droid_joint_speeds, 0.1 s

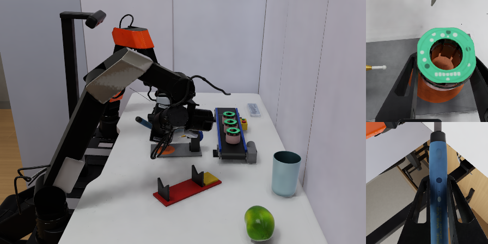R joints 18 115 -88 72 57 7, 233 -104 123, -39 76 -52, -12 -61 -79, 15. L joints -42 110 -50 -17 -37 35, 251 -16 45, 0 -82 -58, -100 0 0, 43. Camera 354 -1099 573, -3 92 -40, 100 4 0

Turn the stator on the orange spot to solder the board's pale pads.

[0.11, 0.27, -0.30, 0.16, 0.07, 0.04, 1.00, 0.00, 0.05, 0.06, -0.08, 0.00, 0.00, 0.66]
